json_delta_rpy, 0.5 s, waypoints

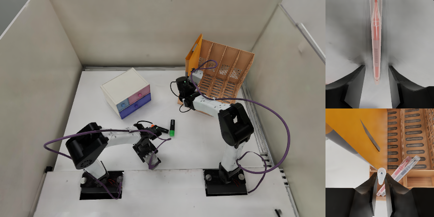R 480 -152 152, 87 -31 -40, -40 -90 -18, 11. L 156 108 14, -8 -7 -99, -58 81 -1, 41. Camera -171 22 969, 52 -2 -85, -2 -100 1

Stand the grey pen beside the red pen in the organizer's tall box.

{"right": {"position": {"x": 1.1, "y": 0.2, "z": 2.8}, "rotation": {"roll": 0.4, "pitch": -0.1, "yaw": 0.0}, "grip": 0.28}, "left": {"position": {"x": 0.1, "y": 0.0, "z": 0.0}, "rotation": {"roll": 0.0, "pitch": 0.0, "yaw": 0.3}, "grip": 0.00}}
